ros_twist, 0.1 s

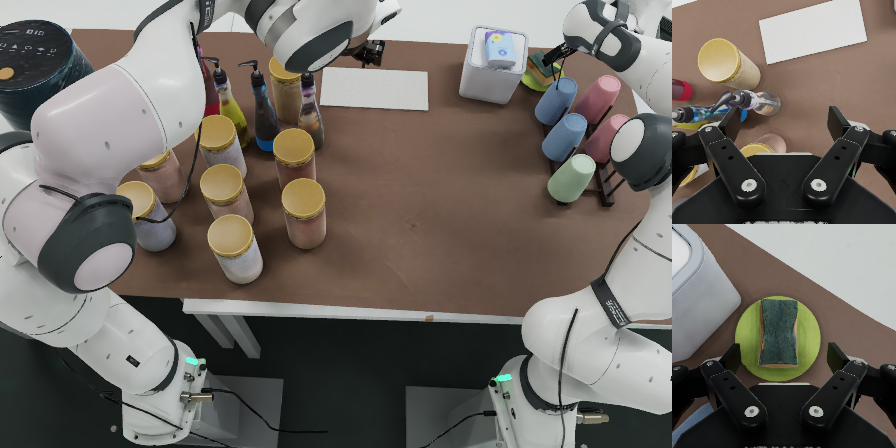R 811 -519 86, 35 19 -92, 53 -85 3, 88. L 526 36 343, 43 3 -90, -20 -97 -13, 82. Camera -196 18 1077, 44 2 -90, 5 -100 0

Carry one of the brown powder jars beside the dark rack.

right_twist: {linear: {x: -0.002, y: -0.003, z: -0.003}, angular: {x: 0.00, y: 0.00, z: 0.00}}
right_gripper: {position: 0.088}
left_twist: {linear: {x: 0.000, y: 0.000, z: 0.000}, angular: {x: 0.00, y: 0.00, z: 0.00}}
left_gripper: {position: 0.082}
